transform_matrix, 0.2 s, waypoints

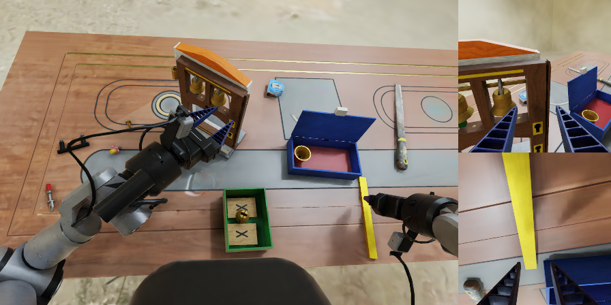R 306 -490 57, 35 -4 -94, 18 98 3, 37. L 461 -50 245, 69 -73 0, -73 -69 0, 49. Camera 141 -7 723, 43 -10 -90, -5 -99 9
right matrix: -0.921 0.179 0.346 0.306 0.178 0.983 -0.035 -0.490 -0.346 0.029 -0.938 0.057; gripper: 0.037
left matrix: -0.003 -0.727 0.686 0.461 -0.001 -0.686 -0.727 -0.050 1.000 -0.003 0.001 0.245; gripper: 0.049

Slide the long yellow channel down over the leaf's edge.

right matrix: -0.919 0.154 0.362 0.301 0.146 0.988 -0.051 -0.497 -0.365 0.006 -0.931 0.052; gripper: 0.038
left matrix: -0.004 -0.728 0.686 0.461 0.000 -0.686 -0.728 -0.050 1.000 -0.003 0.002 0.245; gripper: 0.050
